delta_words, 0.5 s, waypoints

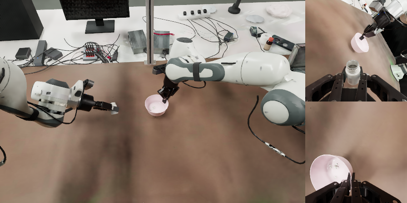R 66 882 726, -20 97 -15, 79 24 56, 4. L -180 831 629, 85 51 12, 50 -71 -49, 34. Camera 954, 0 78 63, 100 0 0

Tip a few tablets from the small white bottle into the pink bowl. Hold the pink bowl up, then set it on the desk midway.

R down 21 away 1 tipaway 0 close 4 L left 137 down 25 near 34 tipaway 25 cw 13 tipleft 1 close 34
